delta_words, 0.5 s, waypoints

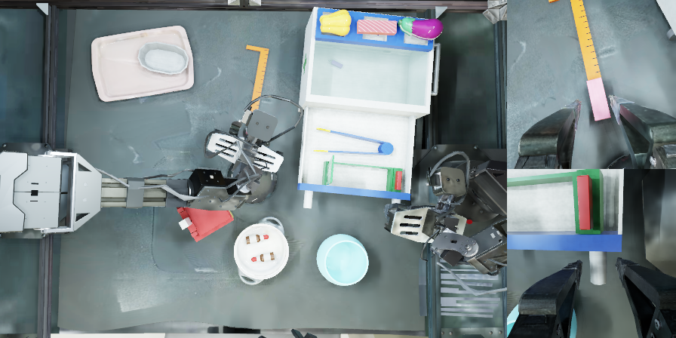R 319 783 -40, -18 94 30, 97 22 -10, 33. L 13 826 140, 12 71 69, 94 15 -31, 28. Camera 861, 3 100 6, 100 -3 0

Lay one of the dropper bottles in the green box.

R left 27 up 45 near 19 tipaway 2 ccw 12 tipright 4 open 1 L left 35 up 53 near 11 tipnear 11 cw 14 tipleft 7 close 8
